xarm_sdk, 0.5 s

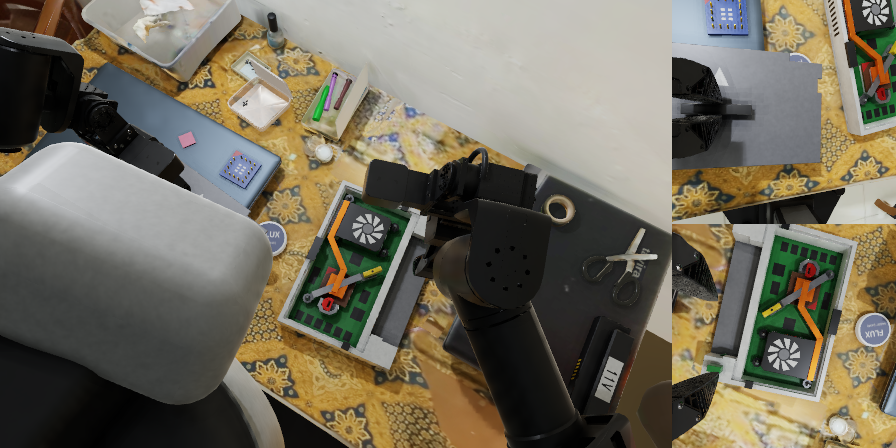R 398 -97 127, -3 19 -98, 89 45 6, 72. L 224 234 91, -1 -35 -94, -100 1 0, 11. Camera 110 -155 977, 26 19 -95, 60 -80 0
right.set_servo_cartesian([398.1, -96.7, 126.5, 176.6, -10.3, 117.3])
right.set_gripper_position(661)
left.set_servo_cartesian([223.6, 233.8, 90.7, 179.8, -20.3, -90.4])
left.set_gripper_position(101)

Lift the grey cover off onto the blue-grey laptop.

right.set_servo_cartesian([393.3, -11.0, 59.3, 180.0, -14.5, 103.0])
right.set_gripper_position(709)
left.set_servo_cartesian([206.1, 272.1, 48.6, 179.5, -19.4, -84.0])
left.set_gripper_position(220)
